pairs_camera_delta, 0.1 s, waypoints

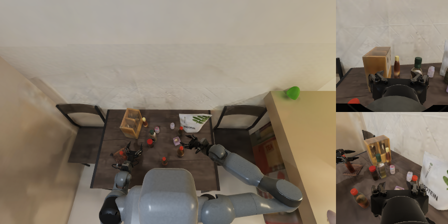R 114 201 1189, -58 -12 80, 66 -64 38, 69. L -243 236 1234, 14 -70 71, 99 12 -8, 89. Camera 1394, -2 -48 -88

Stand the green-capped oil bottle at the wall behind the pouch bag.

R: position x=-35 y=-7 z=+3 rotation rx=-0.4 ry=-0.1 rz=-3.5 grip=-1
